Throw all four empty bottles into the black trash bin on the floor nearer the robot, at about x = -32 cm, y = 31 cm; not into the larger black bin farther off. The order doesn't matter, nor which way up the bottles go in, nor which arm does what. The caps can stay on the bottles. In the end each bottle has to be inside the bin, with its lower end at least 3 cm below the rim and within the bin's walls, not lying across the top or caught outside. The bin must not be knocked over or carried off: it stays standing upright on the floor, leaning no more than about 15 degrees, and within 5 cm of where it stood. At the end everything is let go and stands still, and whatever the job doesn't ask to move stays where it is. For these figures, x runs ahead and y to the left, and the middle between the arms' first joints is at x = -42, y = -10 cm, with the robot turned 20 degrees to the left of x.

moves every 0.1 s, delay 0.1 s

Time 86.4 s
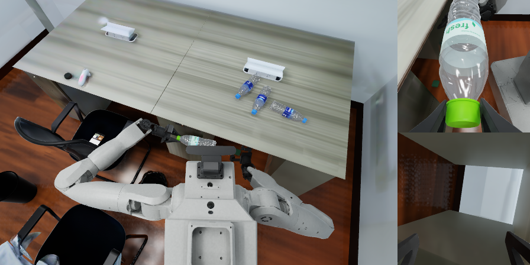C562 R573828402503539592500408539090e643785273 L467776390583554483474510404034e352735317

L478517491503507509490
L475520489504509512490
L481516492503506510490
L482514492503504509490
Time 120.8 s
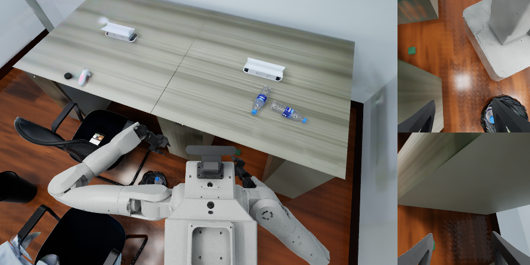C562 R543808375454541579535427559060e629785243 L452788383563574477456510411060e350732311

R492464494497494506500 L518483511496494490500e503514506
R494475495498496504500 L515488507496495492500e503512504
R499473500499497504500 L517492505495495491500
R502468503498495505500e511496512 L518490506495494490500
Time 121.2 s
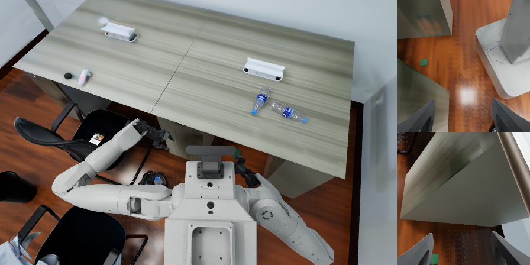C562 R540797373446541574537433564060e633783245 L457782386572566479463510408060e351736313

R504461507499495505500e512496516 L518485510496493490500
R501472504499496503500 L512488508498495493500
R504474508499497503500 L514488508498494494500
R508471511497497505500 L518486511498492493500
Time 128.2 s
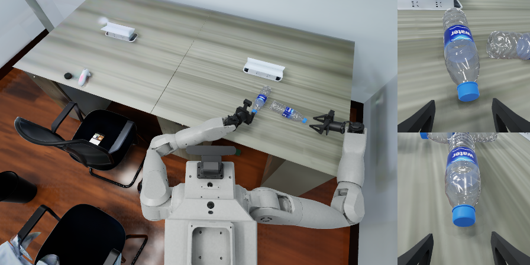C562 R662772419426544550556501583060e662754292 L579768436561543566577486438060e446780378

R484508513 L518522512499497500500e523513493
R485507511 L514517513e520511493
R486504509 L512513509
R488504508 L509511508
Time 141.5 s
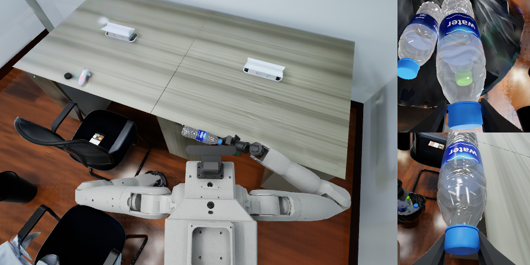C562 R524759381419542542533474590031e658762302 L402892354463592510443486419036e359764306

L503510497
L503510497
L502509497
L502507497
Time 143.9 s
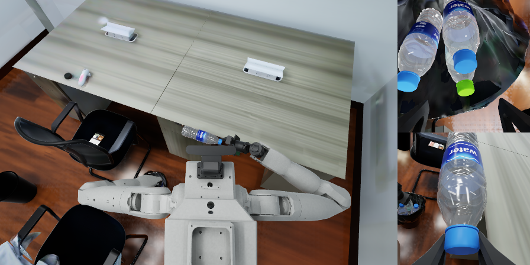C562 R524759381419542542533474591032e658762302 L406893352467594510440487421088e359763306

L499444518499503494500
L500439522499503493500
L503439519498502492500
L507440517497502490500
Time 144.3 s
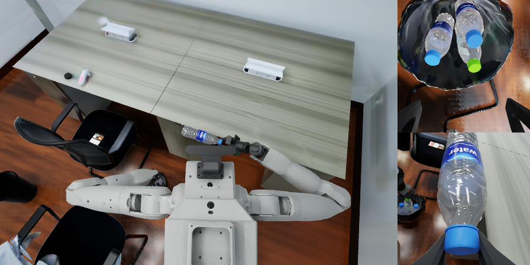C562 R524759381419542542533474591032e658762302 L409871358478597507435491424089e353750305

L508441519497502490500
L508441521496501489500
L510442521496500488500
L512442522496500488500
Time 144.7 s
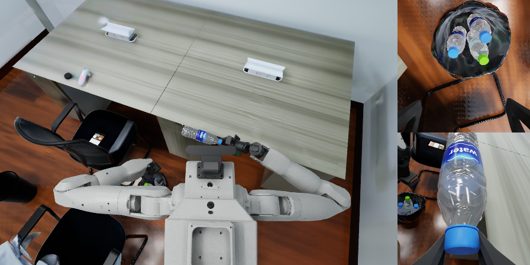C562 R524759381419542542533474591032e658762302 L415846366497600499433497426089e350736303

L512443521496501488500
L515444522495501486500
L515444523495501485500
L517446524495500485500
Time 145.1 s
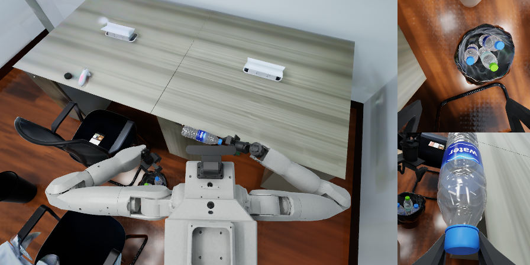C562 R524759381419542542533474591032e658762302 L423827372516598490432504427089e349730303

L518447524495500485500
L522453523496500483500
L526458522496499482500
L528462520496498482500
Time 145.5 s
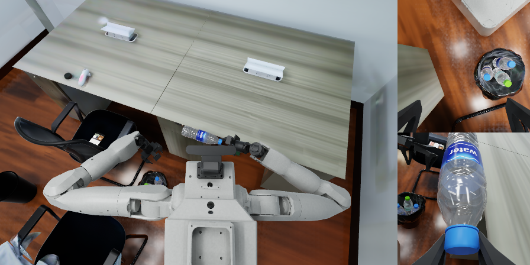C562 R524759381419542542533474591032e658762302 L433806380542589481436514425089e349729306

L531464519496498482500
L531463519495499482500
L531461519495499482500
L532457520493498482500
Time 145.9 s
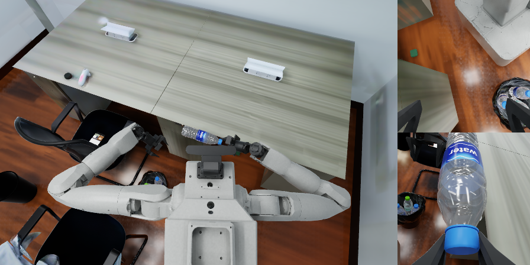C562 R524759381419542542533474591032e658762302 L445792387564573475443522421089e351734312

L531454519492498483500e508525520
L530451520492496484500e509525520
L532449517488495482500e509525520
L532453513487494482500
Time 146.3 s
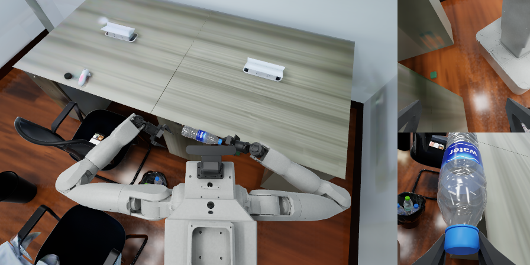C562 R524759381419542542533474591032e658762302 L456773394579555472453524415089e353739318

L527456513489494485500
L521453514492493487500
L518455514493493488500
L510476507496497494500
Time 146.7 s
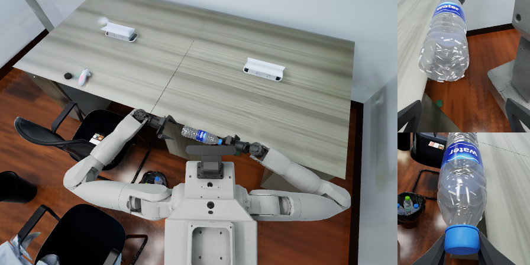C562 R524759381419542542533474591032e658762302 L466757398590535473465517408089e355744323

L503491502
L500498501
L499498500
L499498500
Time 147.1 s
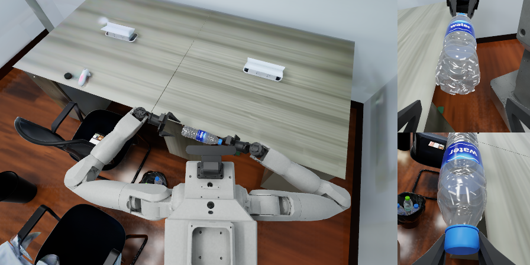C562 R524759381419542542533474591032e658762302 L467754399590533473466517407089e356746325

L500498500
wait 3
L513506500
L525512499
L522509499
L521504493
L520502494
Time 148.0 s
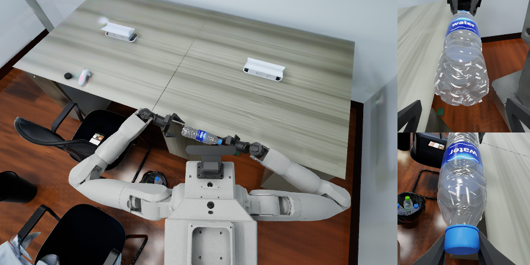C562 R524759381419542542533474591032e658762302 L475758398591533473466517408089e358749328

L519502494
L516502494
L513502496
L510501497
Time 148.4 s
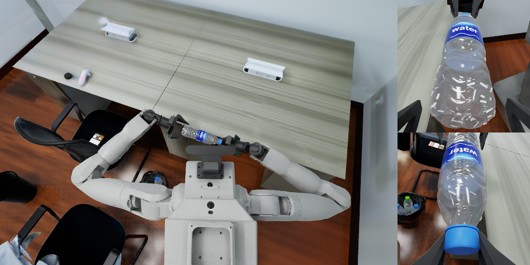C562 R524759381419542542533474591032e658762302 L480758396590533473466517407089e360751329

L509500497
L509500496
L509500497
L509501497
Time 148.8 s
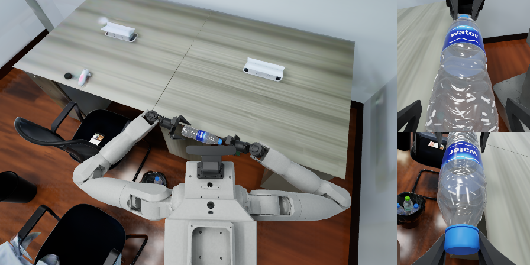C562 R524759381419542542533474591032e658762302 L483758395590534474467517407089e360752330

L509500497
L506500497
L503500499500500500460
L501501500500500500460
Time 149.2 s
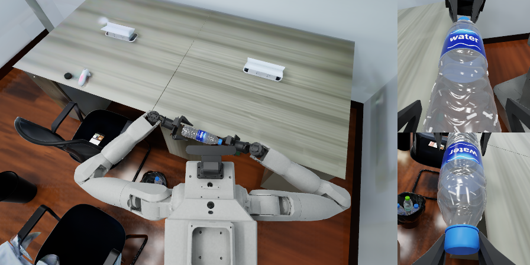C562 R524759381419542542533474591032e658762302 L485758395590533473466517407074e361753331

L501500500500500500460
L501500500500500500460
L501501500500500500460
L501500500500500500460
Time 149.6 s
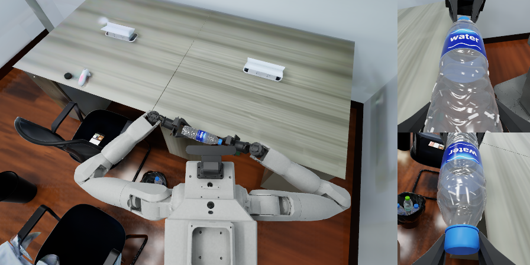C562 R524759381419542542533474591032e658762302 L485758395590534473466517407059e361753331

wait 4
R500500500500500500530
R500500500500500500530
R500500500500500500526
R500500500500500500507
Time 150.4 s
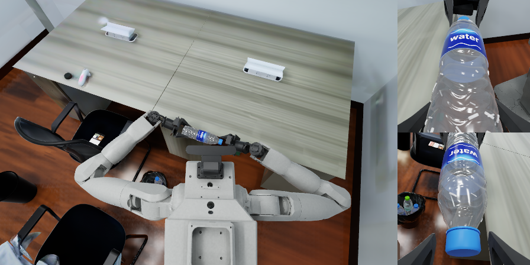C562 R524759381419542542533474590060e658762302 L485759395590534474466517407059e361753331

hold
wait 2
R508500504500501500500 L492509499503502503490
R516499508500502500500 L485517498507505506490
R524502511499503499500 L479524497509507509490
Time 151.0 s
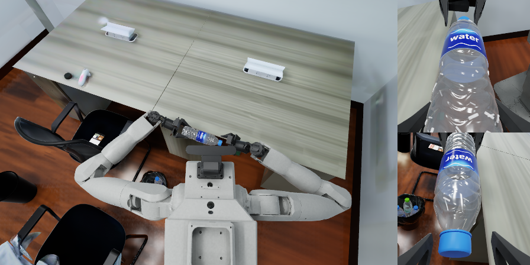C562 R525757380418540542534474591061e660758301 L484761394589537473463521410059e361753331

R528504515498504499500 L474529494510508512490
R522505514498504498500 L480521496507505508490
R515507506498502498500 L482518497506504506490
R515502506 L478523493507505508490
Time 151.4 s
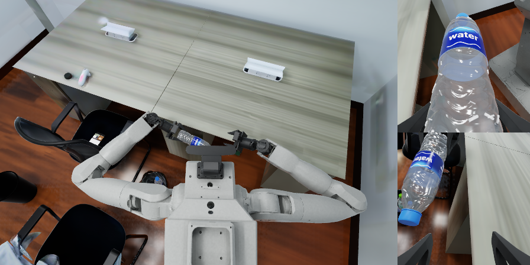C562 R534757386421541545537474589061e665744297 L476770392581550470452528417059e359750328

R514503506498501500500 L478524494507504509490
R510508504498501498500 L477524492506504508490
R504506501 L477525489507505509490
R500502500 L475527488507505509490
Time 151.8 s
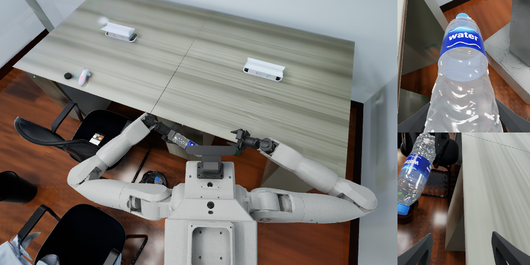C562 R538758387421542545538475589061e667736296 L466781390571565472442531425059e356746323

Re499504499 L474526488507504509490
L474527487507503509490
L473528485506503509490
L482518489503502506490
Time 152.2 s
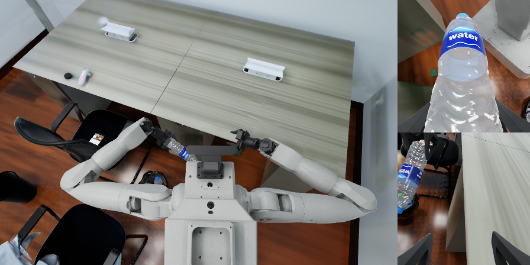C562 R538758387421542545538475589061e667736296 L457790386562575476435532431059e353741318

L481517491503502506490
L477520490504503508490
L472525487505503511490
L480517490502502507490
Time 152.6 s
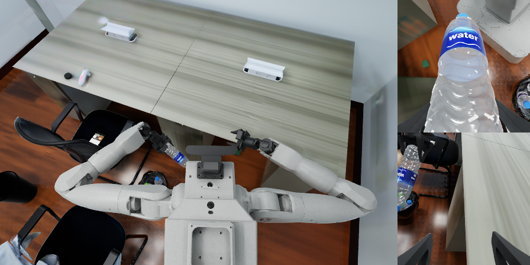C562 R538758387421542545538475589061e667736296 L448798383552583479429528436059e351737313

L481516490502502507490
L477521490503503510490
L474524488503503512490
L474525487502503512490
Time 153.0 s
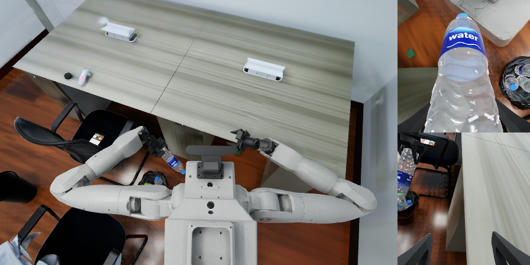C562 R538758387421542545538475589061e667736296 L440805380540590482423522440059e350733309

L474526488503503512490
L477525488503502511490
L478526487504501511490
L478527487505501511490
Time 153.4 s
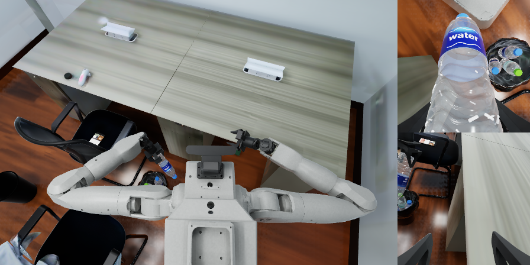C562 R538758387421542545538475589061e667736296 L430815377524596487418513444059e349731306

L477529485504501510490
L485519489502500506490
L485519490503500507490
L482524491505500509490
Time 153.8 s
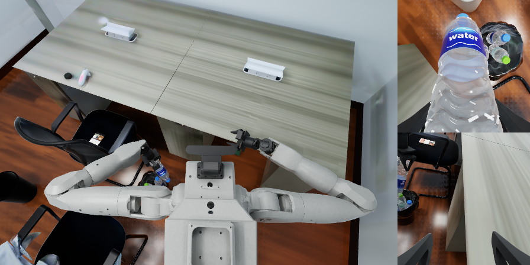C562 R538758387421542545538475589061e667736296 L422825374511599495416507446059e348729303

L477530487505501510490
L485521487502500506490
L487521491503500506490
L484526492505500508490
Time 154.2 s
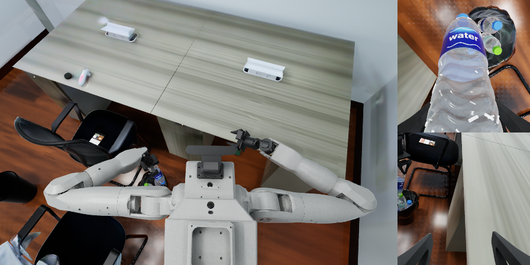C562 R538758387421542545538475589061e667736296 L415834371500600503416502447059e348729301

L482533488505501509490
L490524487501500505490
L495524492503500504490
L496530494506500505490
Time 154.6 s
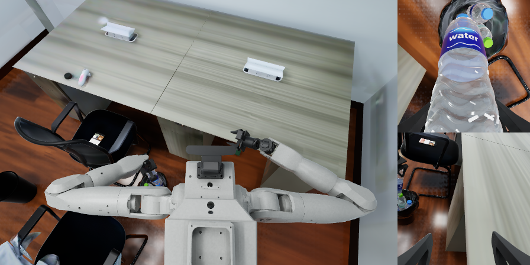C562 R538758387421542545538475589061e667736296 L410844369491599510415498447059e349732300

L496538488506501506490
L499528486502500503490
L501526490503499501490
L498530494506497501490
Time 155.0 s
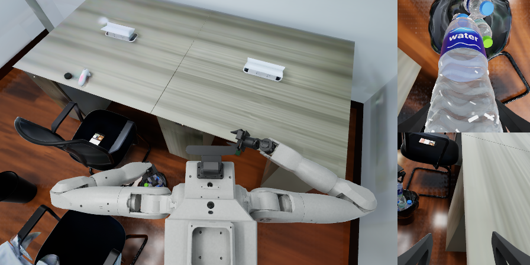C562 R538758387421542545538475589061e667736296 L409855366487598517416498446059e350738300

L496537490506497502490
L501529485
L504527491501499500490e505523494
L504531498503499501490e508529494
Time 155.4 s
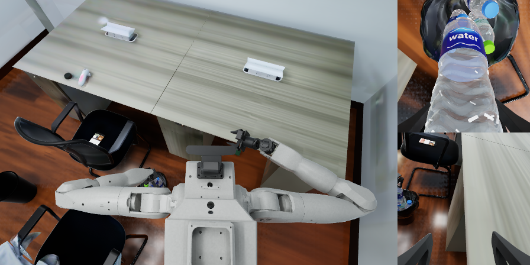C562 R538758387421542545538475589061e667736296 L409865362485597520417499444059e351744300

L503542495503498502490e511538494
L504542484e509532495
L508540482498498499490
L507532494
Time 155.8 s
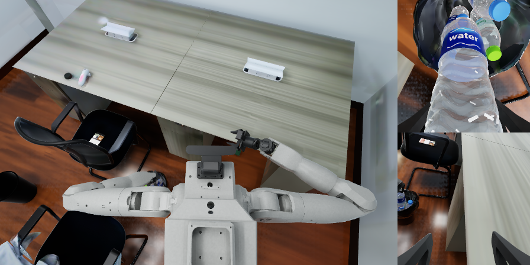C562 R538758387421542545538475589061e667736296 L411878359484596521418499442059e354754299

L501529501502499501490
L500525498
L504515495
L505513495
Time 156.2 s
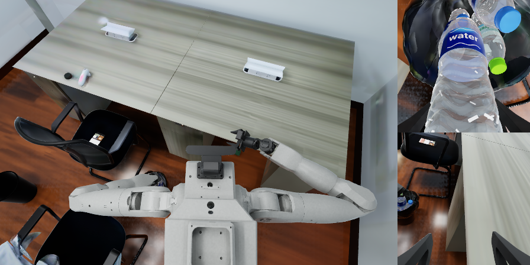C562 R538758387421542545538475589061e667736296 L410887361482595524419499441059e357761299

L502513498
L501514498
L502513497500499500490
L501511497
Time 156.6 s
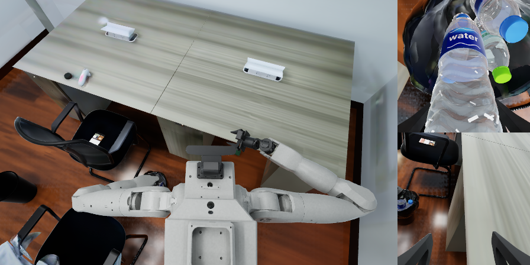C562 R538758387421542545538475589061e667736296 L410891361482595524419500441059e358764299

L501510497
L501509497
L501509497
L501508497
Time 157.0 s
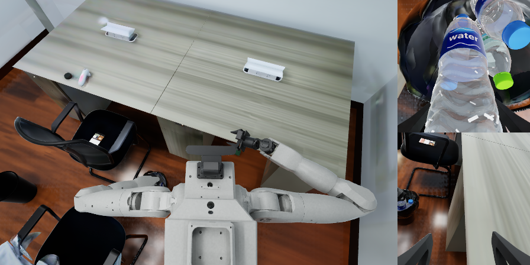C562 R538758387421542545538475589061e667736296 L411894361482595524420500441059e359766299

L501505497
L500502497
L500502498
L500502498
L500502498
L500501498
L500501498
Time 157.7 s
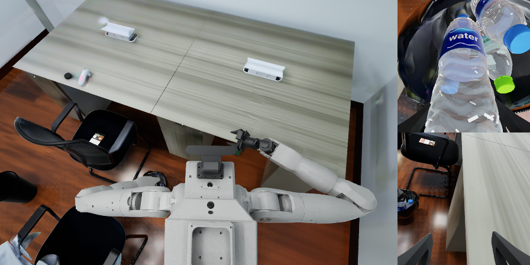C562 R538758387421542545538475589061e667736296 L411895360482595524420500441059e360767299

hold
hold
hold
hold
L500500500500500501532
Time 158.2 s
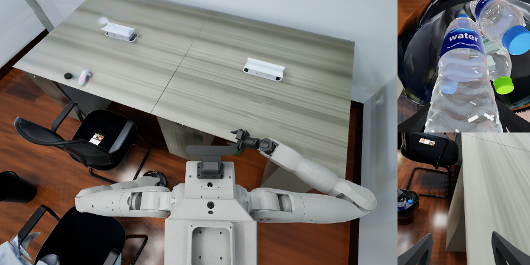C562 R538758387421542545538475589061e667736296 L411895360482595524420500441059e360767299

L500500500500500501532
L501500500500500500527
L500500500500500500507
hold
